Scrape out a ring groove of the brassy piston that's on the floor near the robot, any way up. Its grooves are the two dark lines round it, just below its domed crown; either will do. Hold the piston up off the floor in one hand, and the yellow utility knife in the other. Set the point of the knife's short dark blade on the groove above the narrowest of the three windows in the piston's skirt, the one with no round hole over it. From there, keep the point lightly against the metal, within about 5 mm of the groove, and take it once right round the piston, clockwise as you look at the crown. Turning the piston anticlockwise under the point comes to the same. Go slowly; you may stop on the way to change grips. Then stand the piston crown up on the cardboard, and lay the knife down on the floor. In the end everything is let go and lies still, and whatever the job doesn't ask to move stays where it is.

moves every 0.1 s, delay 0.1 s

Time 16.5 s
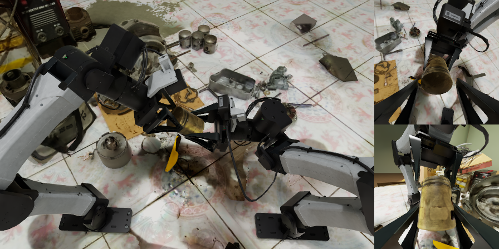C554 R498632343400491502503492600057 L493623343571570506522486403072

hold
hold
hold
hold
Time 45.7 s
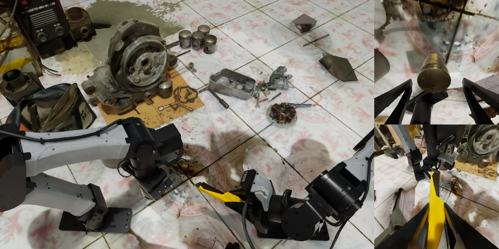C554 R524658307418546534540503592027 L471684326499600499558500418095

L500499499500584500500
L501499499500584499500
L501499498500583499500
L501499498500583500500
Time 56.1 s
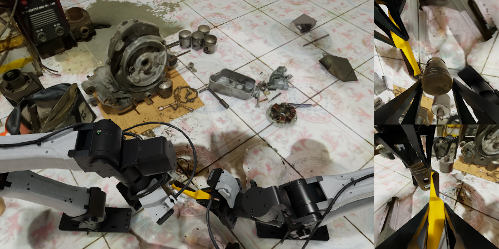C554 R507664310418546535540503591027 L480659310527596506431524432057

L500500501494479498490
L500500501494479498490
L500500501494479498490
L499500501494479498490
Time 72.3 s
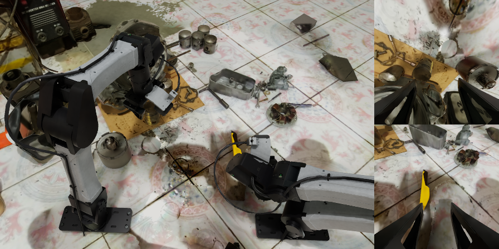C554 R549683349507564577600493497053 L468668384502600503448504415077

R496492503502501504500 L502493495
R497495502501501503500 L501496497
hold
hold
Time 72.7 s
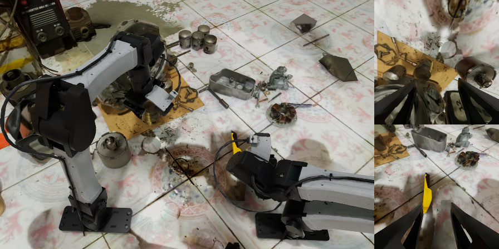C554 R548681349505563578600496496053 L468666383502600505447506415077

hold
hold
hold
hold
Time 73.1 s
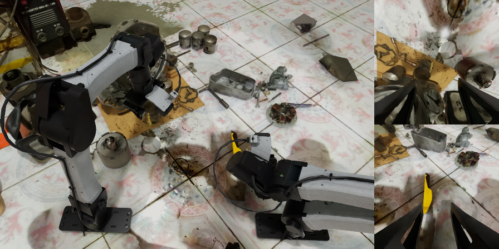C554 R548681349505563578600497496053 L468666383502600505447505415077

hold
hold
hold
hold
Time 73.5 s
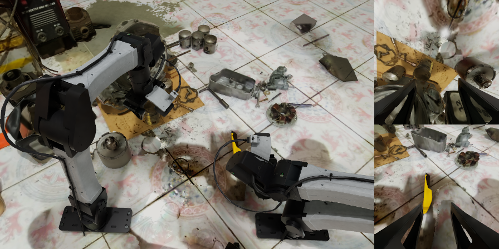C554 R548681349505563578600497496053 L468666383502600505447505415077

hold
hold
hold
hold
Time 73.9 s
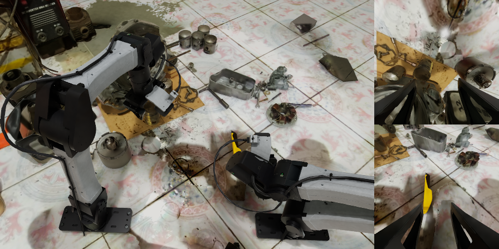C554 R548681349505563578600497496053 L468666383502600505447505415077

done
